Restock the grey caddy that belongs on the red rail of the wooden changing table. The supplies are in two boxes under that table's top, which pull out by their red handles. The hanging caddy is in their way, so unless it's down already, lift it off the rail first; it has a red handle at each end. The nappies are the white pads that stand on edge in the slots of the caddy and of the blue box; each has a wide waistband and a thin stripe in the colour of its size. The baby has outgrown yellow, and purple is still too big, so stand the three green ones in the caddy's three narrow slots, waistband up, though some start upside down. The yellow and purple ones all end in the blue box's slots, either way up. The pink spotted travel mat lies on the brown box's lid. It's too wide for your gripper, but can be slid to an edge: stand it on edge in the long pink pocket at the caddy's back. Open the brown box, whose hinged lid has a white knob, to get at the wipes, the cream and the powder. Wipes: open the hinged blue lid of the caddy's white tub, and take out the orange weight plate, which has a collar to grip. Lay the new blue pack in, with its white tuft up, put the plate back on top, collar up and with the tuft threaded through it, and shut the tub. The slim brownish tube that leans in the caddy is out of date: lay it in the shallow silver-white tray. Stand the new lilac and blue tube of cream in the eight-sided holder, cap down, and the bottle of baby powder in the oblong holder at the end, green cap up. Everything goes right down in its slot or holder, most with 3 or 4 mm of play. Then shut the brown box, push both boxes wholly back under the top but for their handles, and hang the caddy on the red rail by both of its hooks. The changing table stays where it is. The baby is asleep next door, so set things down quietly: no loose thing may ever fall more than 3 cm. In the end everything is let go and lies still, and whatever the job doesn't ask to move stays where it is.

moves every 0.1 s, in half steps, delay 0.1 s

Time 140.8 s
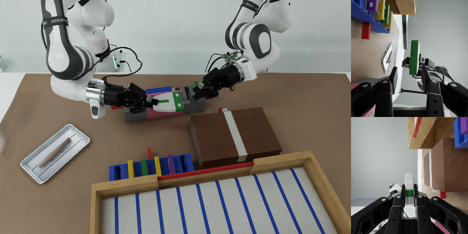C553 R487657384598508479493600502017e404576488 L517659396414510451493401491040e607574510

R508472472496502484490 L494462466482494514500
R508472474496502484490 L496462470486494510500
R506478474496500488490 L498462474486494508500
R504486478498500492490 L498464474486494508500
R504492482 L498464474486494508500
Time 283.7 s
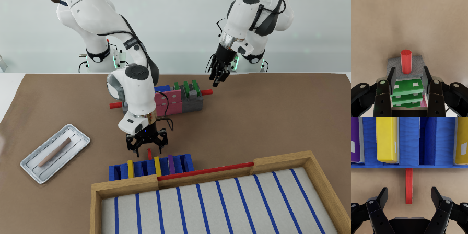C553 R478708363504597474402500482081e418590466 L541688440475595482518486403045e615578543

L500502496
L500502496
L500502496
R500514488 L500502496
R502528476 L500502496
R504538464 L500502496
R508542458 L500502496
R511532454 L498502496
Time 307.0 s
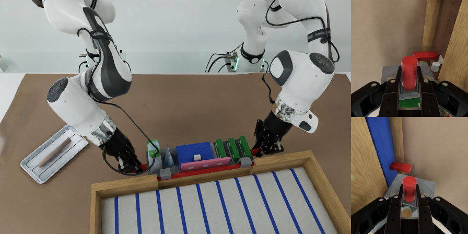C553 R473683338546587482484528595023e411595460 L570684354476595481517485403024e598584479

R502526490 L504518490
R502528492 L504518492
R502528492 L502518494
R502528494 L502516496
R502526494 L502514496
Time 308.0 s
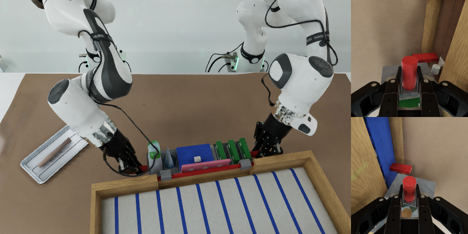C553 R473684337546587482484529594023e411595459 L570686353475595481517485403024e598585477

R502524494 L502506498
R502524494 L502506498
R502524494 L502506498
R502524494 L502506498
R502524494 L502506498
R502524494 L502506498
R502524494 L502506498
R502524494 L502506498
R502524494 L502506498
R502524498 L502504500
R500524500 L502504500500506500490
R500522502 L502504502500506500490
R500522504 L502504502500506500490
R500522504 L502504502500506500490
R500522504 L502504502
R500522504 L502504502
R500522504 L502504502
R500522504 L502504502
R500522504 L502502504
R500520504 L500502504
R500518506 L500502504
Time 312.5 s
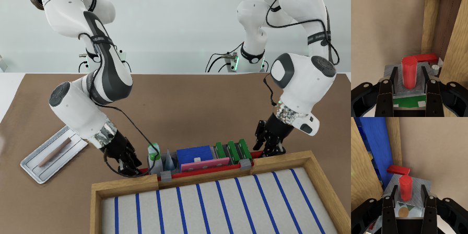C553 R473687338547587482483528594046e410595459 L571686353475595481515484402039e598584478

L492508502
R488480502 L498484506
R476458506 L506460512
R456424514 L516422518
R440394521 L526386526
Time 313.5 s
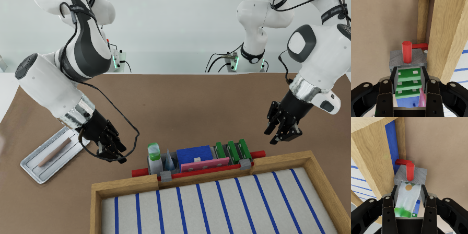C553 R462662341548586482484528595046e406587468 L576660357473594481514484402039e601580487

R474474522 L520464520504496496500
R484494516 L514488516504496496500
R488504512 L512496512504496494500
R488502510 L510496512504496494500
R488498508 L510496512504496494500
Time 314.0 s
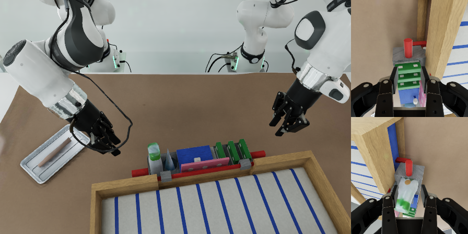C553 R460659343548586483484528595046e405585471 L577657358473594481514484402039e602578490

R488496508 L508494510
R490494506 L504492508
R492494506 L502492506
R496496502 L498492504
L498496504
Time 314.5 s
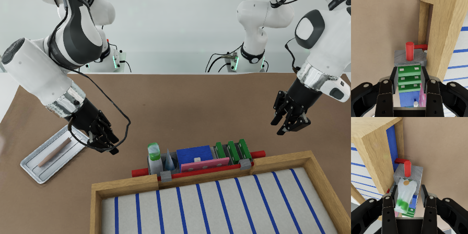C553 R458658344547586483484528595046e405584472 L578656359475595482515485402039e602578490

hold
R502504496
R502502496
R502502496
R502502496
R502502496
R502502496
R502502496
R502502496
R502502496
R502502496
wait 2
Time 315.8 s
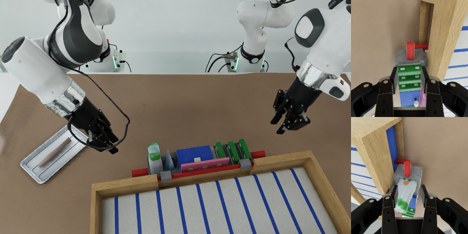C553 R458658344547587482484528595046e405584472 L578656360475595482515486402039e602578491

hold
hold
hold
hold
hold
hold
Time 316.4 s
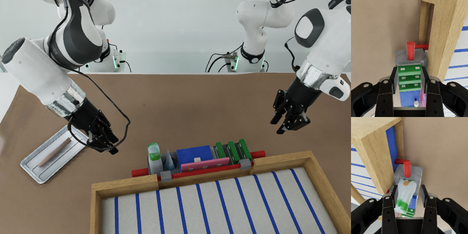C553 R458659344547587482484528595046e405584472 L578656360475595482515486402039e602578491

done
